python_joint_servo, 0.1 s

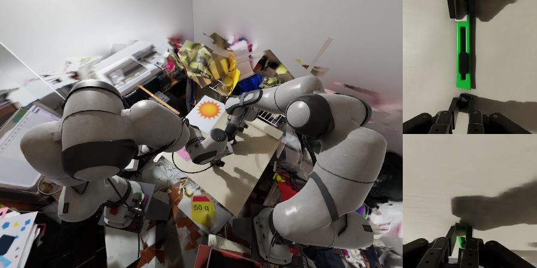R joints 5 39 18 -112 21 114 29, 372 -100 16, -66 27 -70, -38 -93 0, 18. L joints -71 22 10 -135 -9 157 -32, 255 -52 17, 0 0 -100, -37 -93 0, 17. Camera -54 -41 864, 51 10 -85, 17 -98 -1
right.servo_j([0.083, 0.673, 0.318, -1.962, 0.369, 1.986, 0.514])
right.gripper.move(0.018)
left.servo_j([-1.242, 0.389, 0.176, -2.362, -0.163, 2.735, -0.561])
left.gripper.move(0.017)

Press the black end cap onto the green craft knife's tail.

right.gripper.move(0.000)
left.servo_j([-1.233, 0.399, 0.173, -2.347, -0.167, 2.724, -0.553])
left.gripper.move(0.000)
